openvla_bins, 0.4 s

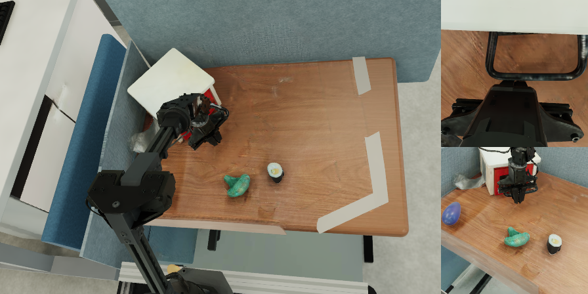R -13 -17 843, 26 45 86, 69 -70 16, 0. Camera 765, -25 -42 -87

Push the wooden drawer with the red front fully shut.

140 137 117 125 127 126 0
